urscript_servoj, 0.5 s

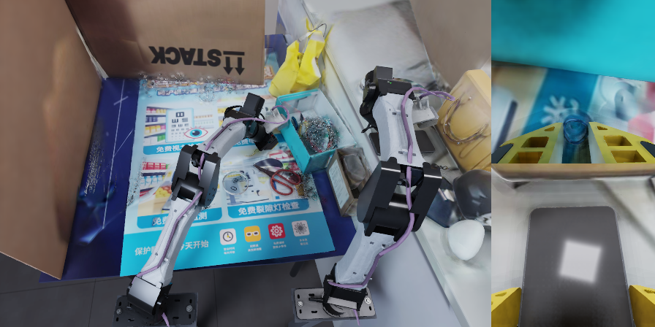R joints -14 107 104 -72 44 68, 356 -435 224, 1 -72 -69, -100 -4 3, 76. L joints -27 155 136 -38 24 30, 534 -117 14, 26 -59 -76, -91 -42 2, 17. Camera -114 12 837, 56 -3 -83, -4 -100 1
servoj([-0.2391, 1.8711, 1.8124, -1.2585, 0.7722, 1.1806]) # right
rq_move(51) # right
servoj([-0.4682, 2.7081, 2.3794, -0.6610, 0.4222, 0.5308]) # left
rq_move(209) # left

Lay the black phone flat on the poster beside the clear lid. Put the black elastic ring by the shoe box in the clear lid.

servoj([-0.2030, 1.9455, 2.1141, -1.5196, 0.7906, 1.2426]) # right
rq_move(163) # right
servoj([-0.4621, 2.6295, 2.4460, -0.8115, 0.4238, 0.5376]) # left
rq_move(255) # left
